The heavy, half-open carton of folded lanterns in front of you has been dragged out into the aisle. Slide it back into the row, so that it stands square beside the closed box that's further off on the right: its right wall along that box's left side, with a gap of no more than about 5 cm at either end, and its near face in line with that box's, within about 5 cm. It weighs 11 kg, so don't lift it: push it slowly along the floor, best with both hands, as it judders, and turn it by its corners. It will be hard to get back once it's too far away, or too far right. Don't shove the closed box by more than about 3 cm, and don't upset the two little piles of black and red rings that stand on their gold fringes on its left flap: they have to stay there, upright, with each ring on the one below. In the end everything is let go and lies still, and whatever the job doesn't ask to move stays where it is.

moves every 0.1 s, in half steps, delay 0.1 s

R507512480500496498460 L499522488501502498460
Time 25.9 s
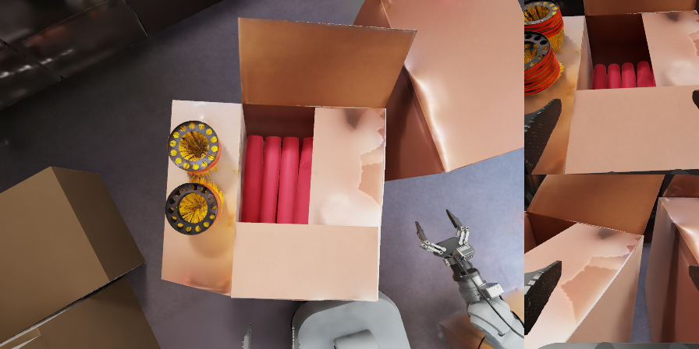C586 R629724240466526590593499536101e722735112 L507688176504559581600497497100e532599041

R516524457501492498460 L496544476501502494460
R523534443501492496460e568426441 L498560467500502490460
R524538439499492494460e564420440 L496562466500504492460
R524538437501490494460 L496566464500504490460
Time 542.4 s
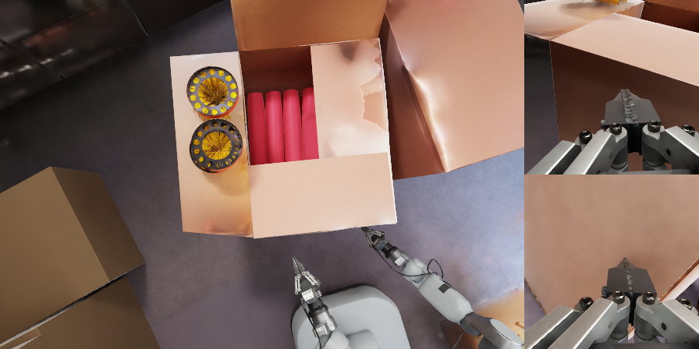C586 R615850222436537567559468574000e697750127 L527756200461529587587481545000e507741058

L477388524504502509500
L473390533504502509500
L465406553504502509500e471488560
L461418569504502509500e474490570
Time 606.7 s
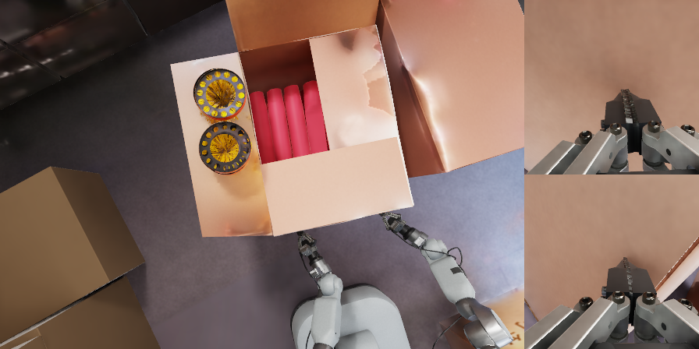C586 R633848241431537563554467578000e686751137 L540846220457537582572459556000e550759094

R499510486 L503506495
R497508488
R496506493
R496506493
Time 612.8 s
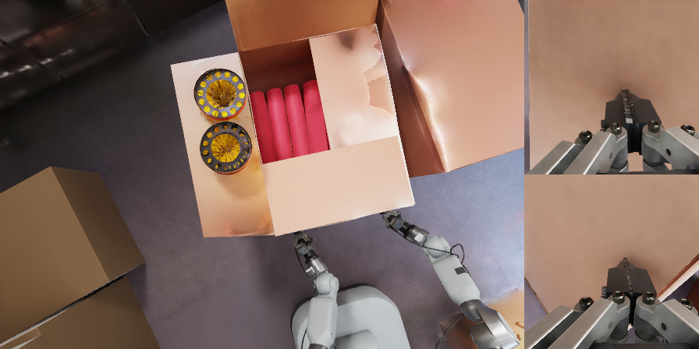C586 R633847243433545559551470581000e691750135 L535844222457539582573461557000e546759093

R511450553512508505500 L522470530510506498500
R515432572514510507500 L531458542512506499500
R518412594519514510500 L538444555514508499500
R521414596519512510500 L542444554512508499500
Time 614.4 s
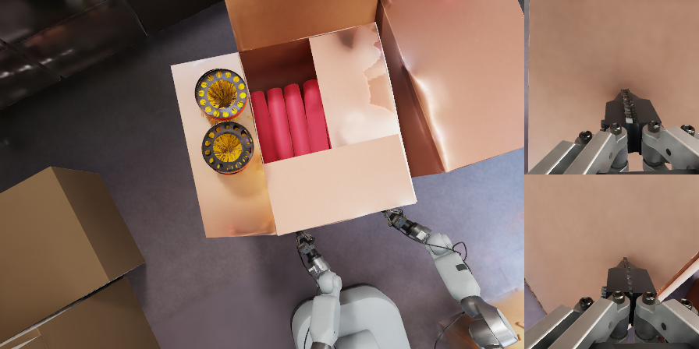C586 R635847245432544559550469581000e689749139 L537844223456538581571460557000e548759095

R505478528505506503500 L510486516
R504482524504504501500 L510488514
R503484520 L507492511502502500500
R502488516502504501500 L506494509
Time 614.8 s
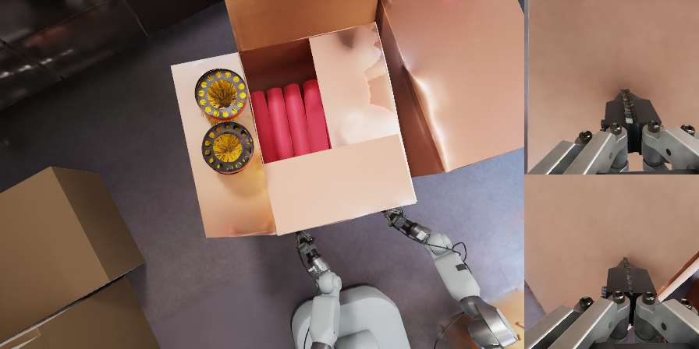C586 R635847245432544559550469581000e689749139 L537844223457538582572460557000e548759095

R501492512500502502500 L506496507
R500494508 L503498505500502500500
R500494508 L503498505
R500494510 L503498505
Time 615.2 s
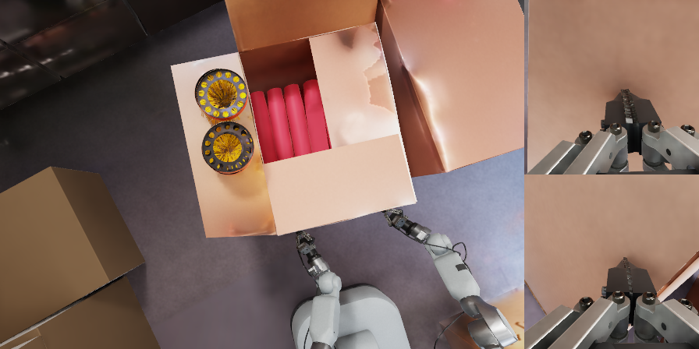C586 R635847245432544559550469581000e688749139 L537844223457538582572460557000e548759095

R500494510 L503498505
R500494510 L503498505
R500494510 L503498505
R500494510 L503498505
R500494510 L503498505
R500494510 L503498505
R500494510 L503498505
R500494510 L503498505
R500494510 L503498505
R500494510 L503498505
R500494510 L503498505
R500494510 L503498505
R501500498 L501504494
R501504487 L495512481
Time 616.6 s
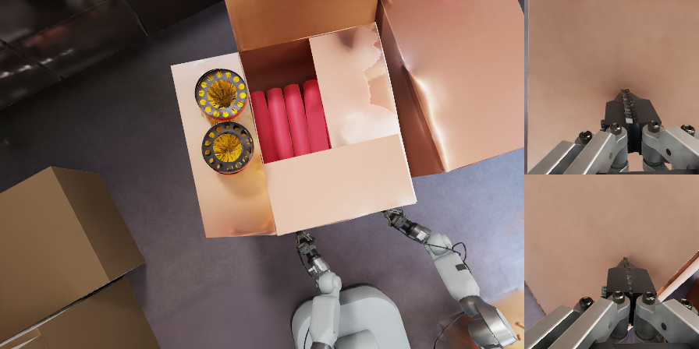C586 R635847245432543559551469580000e689749138 L537844223457538582572460556000e548759094

R499510488494500493500 L494516483
R501512494489500486500 L492514494
R498488511494500493500 L500498508
R495480515 L509484519
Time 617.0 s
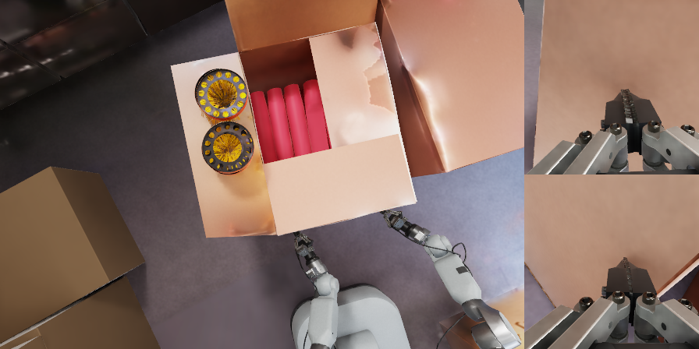C586 R635849243435550557549471582000e692749136 L535846220457538582572460557000e548759094

R502482518 L516478525
R506480523 L521476526
R508464541507504502500 L523474527504502499500
R510448557511506504500 L526468533508506500500
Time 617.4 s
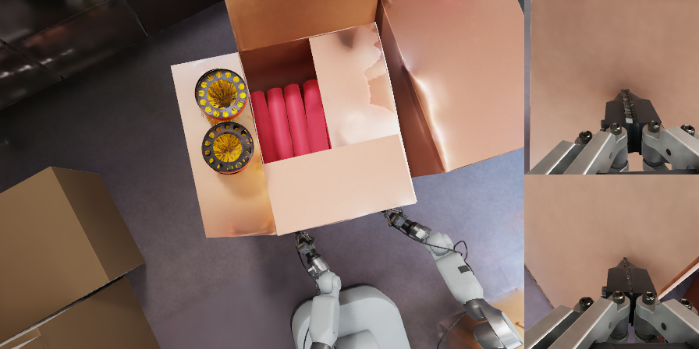C586 R635847245435551557549471582000e693749136 L537844222456539581572460558000e548759095

R509450553511506504500 L526468533508506500500
R513432573516510506500 L533456544512506499500
R516410595518512508500 L542442556514508499500
R519412596518512508500 L544442555514508499500
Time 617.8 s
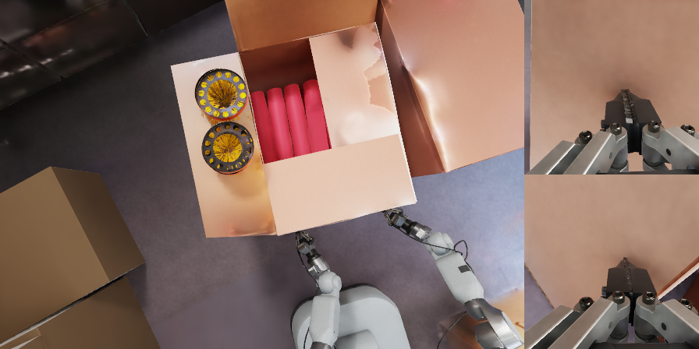C586 R635847245435551556548471582000e693748137 L537844222456539581571460558000e548759095

R521414596518510508500 L548444556514508499500
R524414599519510510500 L551444558514508499500
R522416600519510510500 L551444558514508499500
R514418591519512510500 L542446554512508499500
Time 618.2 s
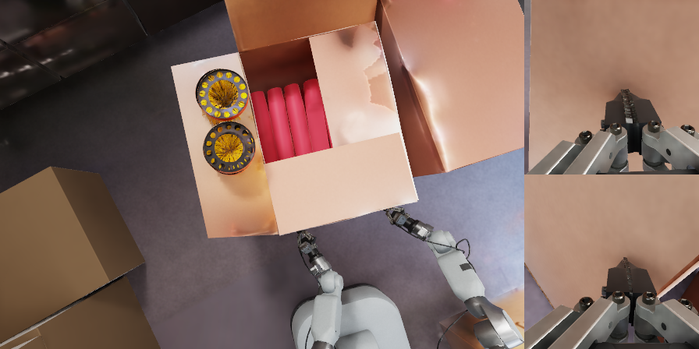C586 R637847247434551556547470583000e692748139 L539844223456539581571460558000e549759096

R508420586516512508500 L535446553513508501500
R504436569514510507500 L527456543511506502500
R501450555512508505500 L520466534508506500500
R501450555512508505500 L520466534508506500500
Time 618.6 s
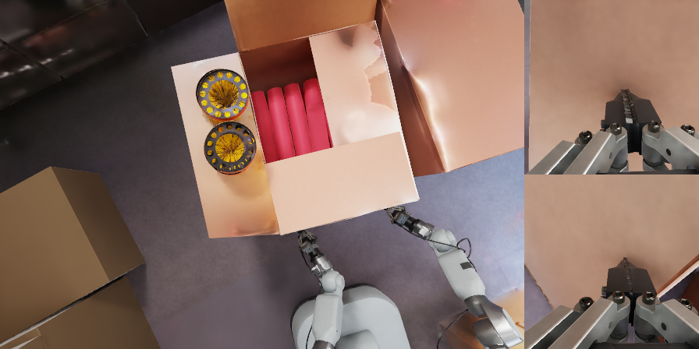C586 R637847247434551556547470583000e692747139 L539844223455539581571460558000e550759096

R500460545510508506500 L517472529506506501500
R498468535507506504500 L514478523506504501500
R497474530505506505500 L511482520504504501500
R498476527505506505500 L510484518
R497480523505504503500 L508486517
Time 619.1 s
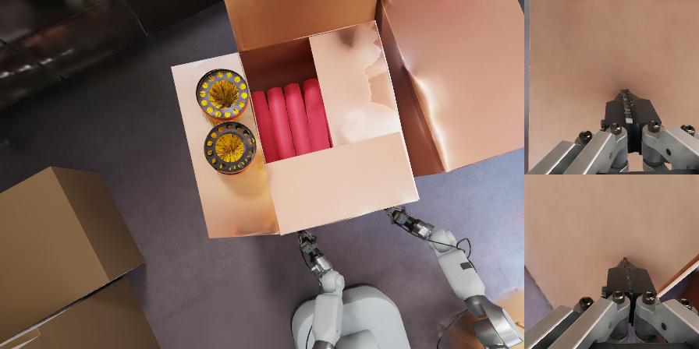C586 R637847247434550556548470583000e692748139 L539844223455538581571460558000e550759096

R496484519 L507488513
R495488515502502501500 L505490511502502501500
R495490512 L504494509
R496494509 L502496508
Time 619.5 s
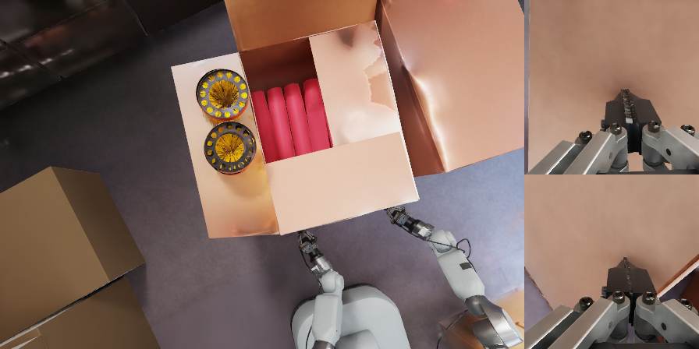C586 R637847247434550556548470582000e692748139 L539844223456538581571460557000e550759096

R495498505500502500500 L501498504500500500500
R495498505 L501498504
R495496505 L501498506
R495496505 L501496506
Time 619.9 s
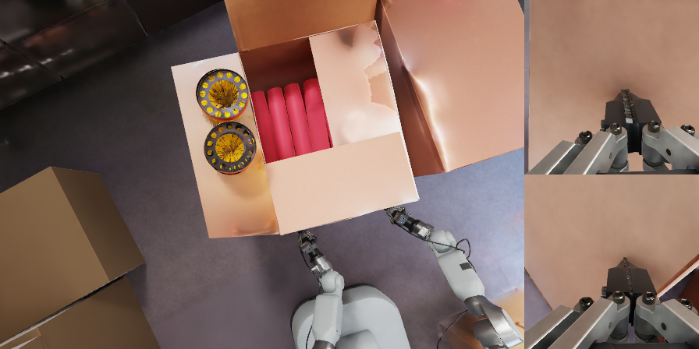C586 R637847247435550557548470582000e692748139 L539844223456538581571460558000e550759096

R495496505 L501496506
R495496505 L501496506
R495496505 L501496506
R495496505 L501496506
R495496505 L501496504
R495496505 L501498504
R495496505 L501498506
R495496505 L501496506
R495496505 L501496504
R495496505 L501498504
R495496505 L501496506
R495496505 L501496506
R494502493 L498504492
R496508482 L495512481
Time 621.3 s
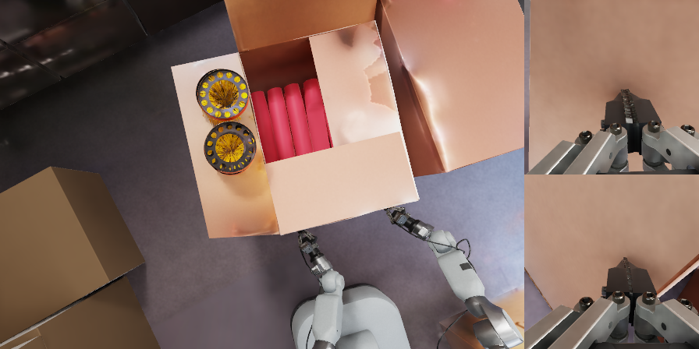C586 R637847247435550557549470582000e692748139 L539844223456538581571460558000e550759096

R497512486499498502500 L494516483
R501512498 L495518489
R506498515 L503502503
R504488518 L512486516
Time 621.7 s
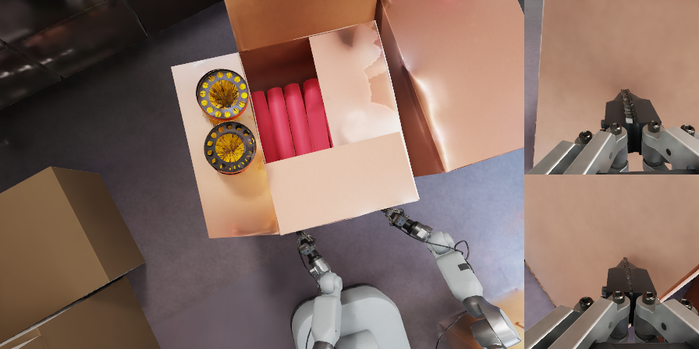C586 R637849245434550556548471583000e691748139 L538846221455538581571460558000e550759096

R503482520 L515478521
R504478524 L520478522
R506462542507504502500 L522476524504502499500
R507448556511506504500 L528466532510506498500
